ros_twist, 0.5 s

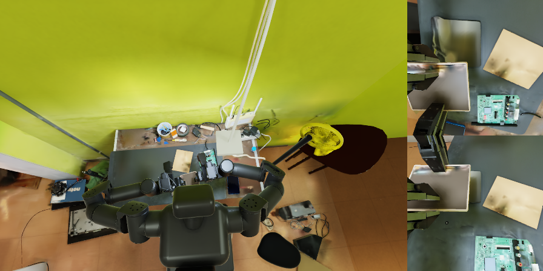R 234 -13 134, -7 36 -93, 20 -91 -36, 19. L 211 85 131, 7 -35 -93, 20 -91 36, 19. Camera 13 -34 1352, 40 -2 -92, -5 -100 1

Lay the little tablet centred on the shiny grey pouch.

right_twist: {linear: {x: 0.006, y: 0.049, z: -0.001}, angular: {x: 0.01, y: 0.00, z: 0.15}}
right_gripper: {position: 0.017}
left_twist: {linear: {x: -0.009, y: 0.047, z: -0.001}, angular: {x: 0.00, y: -0.01, z: 0.16}}
left_gripper: {position: 0.017}
